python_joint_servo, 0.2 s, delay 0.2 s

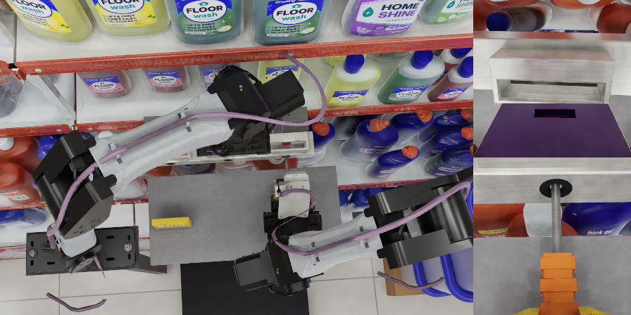R joints 101 101 45 -49 46 107, 76 -84 36, 74 -4 -67, -1 -100 5, 16. L joints -63 106 89 -75 -4 -64, 162 19 130, 5 7 -100, 1 -100 -7, 68. Camera -84 22 1116, 22 -1 -98, -6 -100 0
right.servo_j([1.771, 1.765, 0.782, -0.855, 0.808, 1.871])
right.gripper.move(0.016)
left.servo_j([-1.099, 1.848, 1.545, -1.311, -0.074, -1.109])
left.gripper.move(0.068)

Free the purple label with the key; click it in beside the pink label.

right.servo_j([1.858, 1.824, 0.843, -0.972, 0.782, 2.003])
right.gripper.move(0.000)
left.servo_j([-1.070, 1.777, 1.453, -1.220, -0.069, -1.061])
left.gripper.move(0.055)
